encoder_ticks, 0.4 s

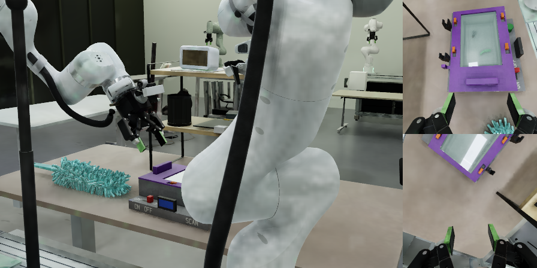R joints 48 -25 -24 -131 -14 112 -95, 430 -262 242, 9 -1 -100, 79 60 7, 62. L joints -61 -17 28 -145 -44 142 98, 371 61 141, -5 -61 -79, -100 8 0, 86. Camera -639 -652 458, 85 47 -22, 49 -87 0
2589,1760,1776,555,1892,3321,968,62,1354,1860,2362,400,1544,3663,3160,86

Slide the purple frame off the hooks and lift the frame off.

2581,1758,1745,575,1935,3277,950,62,1354,1855,2361,397,1548,3661,3156,87
